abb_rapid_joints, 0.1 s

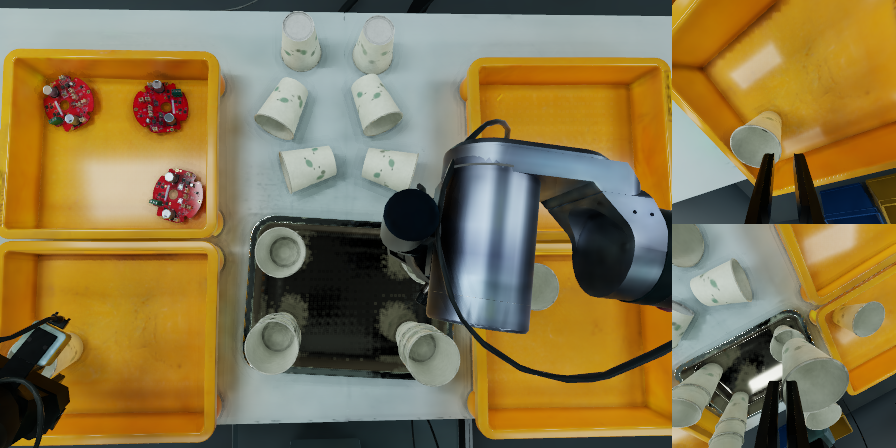R joints -83 -53 66 -114 -76 94 22, 287 -132 182, -7 -12 -99, -51 -85 14, 4. L joints -40 111 -84 -139 29 39 42, 119 399 115, 6 10 -99, -51 -85 -12, 17. Camera 293 8 691, 7 -3 -100, -1 -100 3
T_ROB_R: MoveAbsJ [-82.5,-53.1,66.5,-114.3,-75.6,93.7,22.0], vmax, fine, tool0;
T_ROB_R: g_MoveTo 4.2;
T_ROB_L: MoveAbsJ [-40.4,111.5,-84.5,-139.1,29.2,38.9,41.6], vmax, fine, tool0;
T_ROB_L: g_MoveTo 17.1;

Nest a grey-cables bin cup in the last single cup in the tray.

T_ROB_R: MoveAbsJ [-81.9,-50.9,67.9,-110.9,-73.5,91.8,19.8], vmax, fine, tool0;
T_ROB_R: g_MoveTo 1.5;
T_ROB_L: MoveAbsJ [-38.9,109.3,-86.1,-135.5,24.4,37.1,38.0], vmax, fine, tool0;
T_ROB_L: g_MoveTo 17.9;
